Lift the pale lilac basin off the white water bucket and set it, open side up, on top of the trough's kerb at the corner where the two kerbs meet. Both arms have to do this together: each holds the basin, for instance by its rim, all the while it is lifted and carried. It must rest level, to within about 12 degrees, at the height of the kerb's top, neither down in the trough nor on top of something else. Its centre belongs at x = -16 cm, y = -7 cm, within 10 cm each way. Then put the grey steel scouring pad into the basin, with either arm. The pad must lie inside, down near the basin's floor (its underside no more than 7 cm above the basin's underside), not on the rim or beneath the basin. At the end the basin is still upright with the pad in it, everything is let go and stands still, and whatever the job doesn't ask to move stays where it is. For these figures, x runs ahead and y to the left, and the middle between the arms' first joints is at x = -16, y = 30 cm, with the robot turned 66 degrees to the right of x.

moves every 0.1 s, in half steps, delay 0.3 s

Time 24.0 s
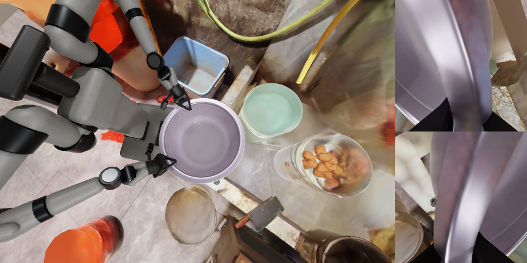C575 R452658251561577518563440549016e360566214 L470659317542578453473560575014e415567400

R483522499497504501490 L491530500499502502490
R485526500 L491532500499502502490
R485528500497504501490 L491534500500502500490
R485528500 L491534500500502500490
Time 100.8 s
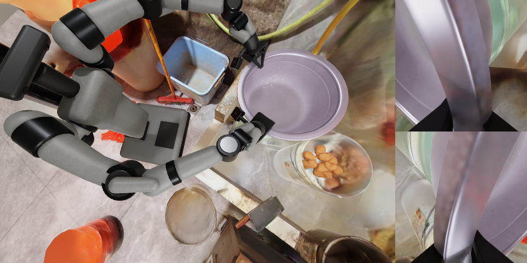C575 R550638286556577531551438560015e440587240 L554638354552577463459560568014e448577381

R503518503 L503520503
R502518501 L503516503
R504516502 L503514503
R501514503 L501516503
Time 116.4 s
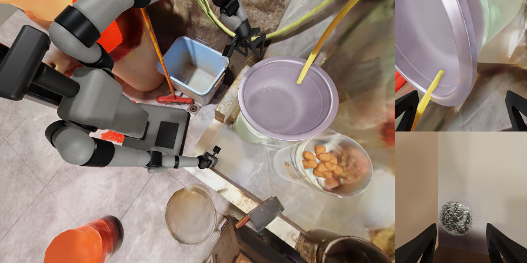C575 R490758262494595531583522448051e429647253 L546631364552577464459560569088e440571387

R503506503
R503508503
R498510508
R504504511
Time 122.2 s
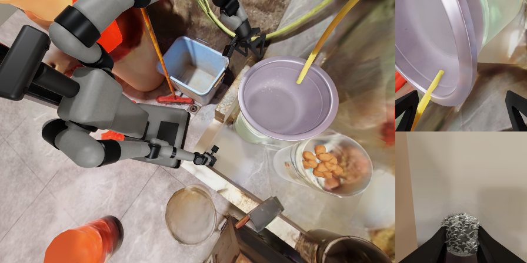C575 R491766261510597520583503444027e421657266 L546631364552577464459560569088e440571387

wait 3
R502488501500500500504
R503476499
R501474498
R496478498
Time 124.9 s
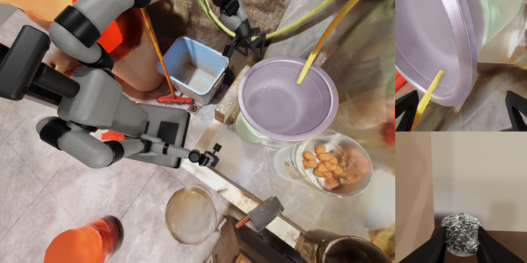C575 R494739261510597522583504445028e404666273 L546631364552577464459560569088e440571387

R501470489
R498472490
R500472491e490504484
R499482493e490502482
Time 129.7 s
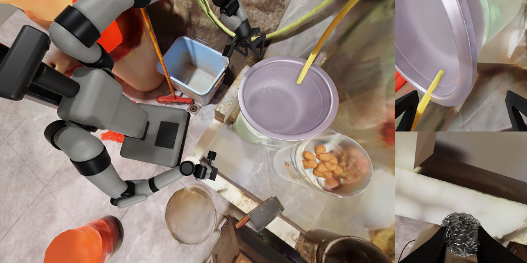C575 R488706237498600500596502471027e403638217 L546631364552577464459560569088e440571387

R455452378496504505500e473386457
R452446379497510501500e468390468
R455438387499514497500e464396477
R457434392500518496500e461404484
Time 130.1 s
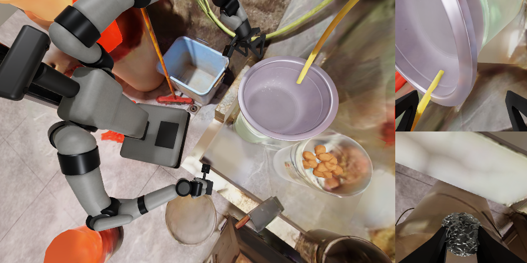C575 R480701217492600497597507478027e401617206 L546631364552577464459560569088e440571387

R460434405501518494500e461414493
R466438421500518491500e463428499
R470448436500516491500e467442500
R480460453502512492500e475458502
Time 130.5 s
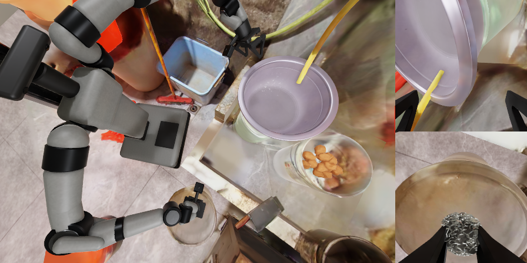C575 R470690198494600499595506469027e394597202 L546631364552577464459560569088e440571387

R486476469502508496500e484476501
R494490484e493490501
R500500496
R501500498
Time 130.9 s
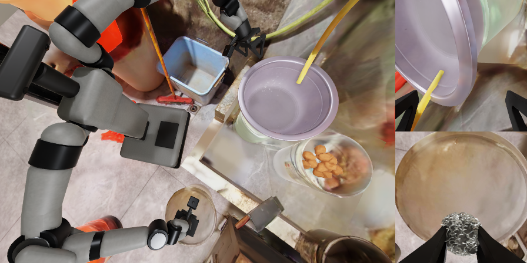C575 R465681187499600500592501460027e388587202 L546631364552577464459560569088e440571387

hold
hold
hold
hold
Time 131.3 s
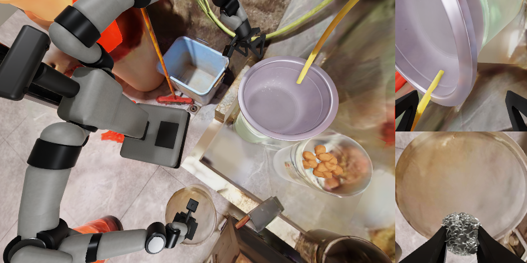C575 R465680185499600500591501459027e388586202 L546631364552577464459560569088e440571387

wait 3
R499518493e503510499
R496562474499500497500e515536496
R485614456e524568496
R465650456e525588498
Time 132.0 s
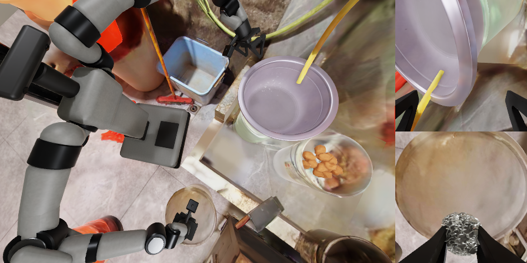C575 R465680185499600501591501459027e388587202 L546631364552577464459560569088e440571387

R454648470e521588503
R463606490503500503500e512564503
R487544500e505530502
R507504499
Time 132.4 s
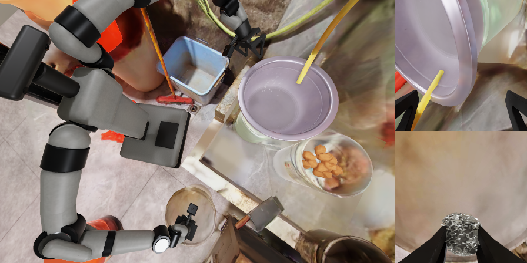C575 R461701175501600500591499458027e391597201 L546631364552577464459560569088e440571387

R510496498
R509498500
R507498499
R507498499
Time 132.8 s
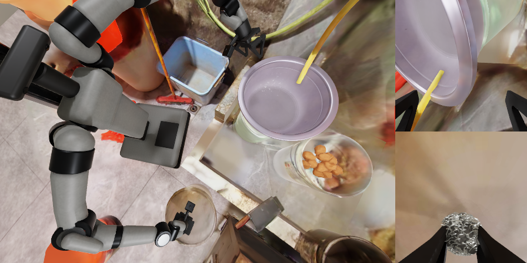C575 R456711175498600501591502458027e393604202 L546631364552577464459560569088e440571387

R504498500
hold
hold
hold
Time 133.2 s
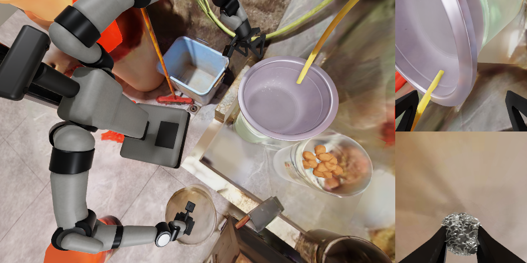C575 R457711175499600501591501458027e393604202 L546631364552577464459560569088e440571387

R500500500500500500534
R500500500500500500534
R500500500500500500522
hold
hold
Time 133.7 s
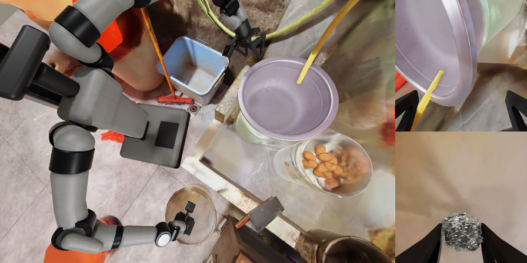C575 R457711175499600501591501458047e393604202 L546631364552577464459560569088e440571387

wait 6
R510466502e495478498
R525390513498498499500e480428495
R524326529e464388497
R517340516496502498500e462400502
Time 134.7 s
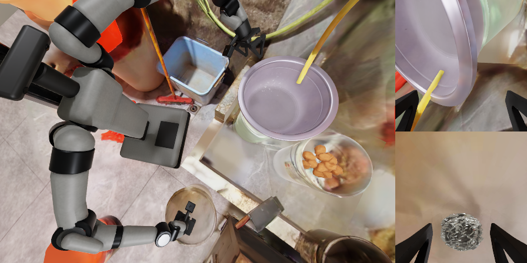C575 R457711175499600501591501458060e393604202 L546631364552577464459560569088e440571387

R496422498e479450503
R479494497502504505500
R480514504504502506500
R489504499
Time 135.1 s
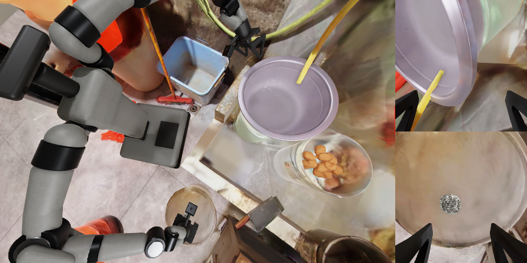C575 R464683180503600499592497460060e387587201 L546631364552577464459560569088e440571387

R491502500
R491502500
R495502502
R497502501
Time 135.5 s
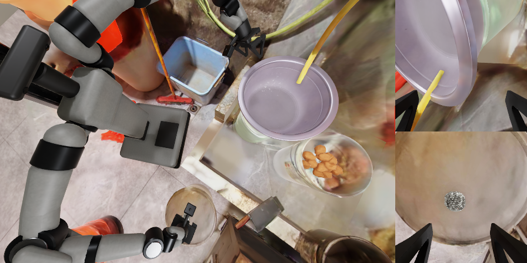C575 R462683180501600499591499459060e387586202 L546631364552577464459560569088e440571387

hold
R509500504501496498500e504502500
R545494523500488491500e515510500
R595486552499474482500e532520502
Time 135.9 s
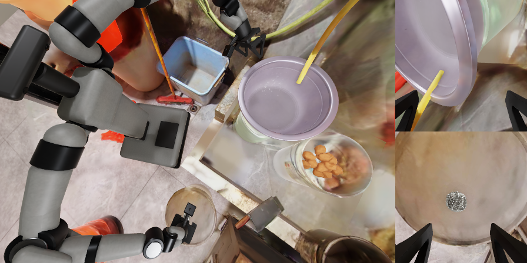C575 R462683180500600500591500459060e387587202 L546631364552577464459560569088e440571387

R646470589500460471500e552528506
R681450618501450463500e568530514
R697430645499444458500e580526521
R699410675497438454500e590522530
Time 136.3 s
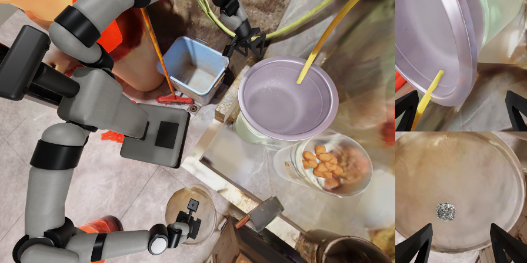C575 R472683187506600501595495470060e391589202 L546631364552577464459560569088e440571387

R689392703497434453500e594516541
R669380718497434453500e596508550
R642372723497438454500e592498558
R610372722495440458500e584490562
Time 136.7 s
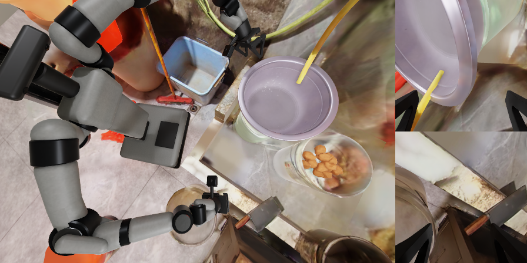C575 R508670216531595507594468509060e406594207 L546631364552577464459560569088e440571387

R578382705494446464500e573486562
R552400674494456471500e558486555
R532424631496466476500e541488545
R518452581499480484500e524492529
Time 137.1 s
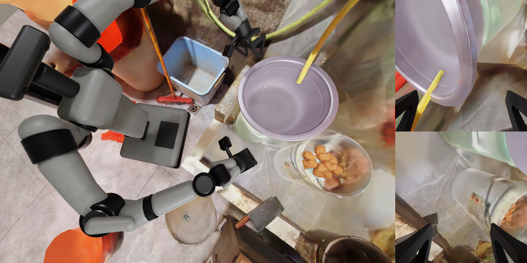C575 R533647259550583522570445547060e423594217 L546631364552577464459560569088e440571387

R507478532499492493500e510496511
R505492502
R503496497
R504494500
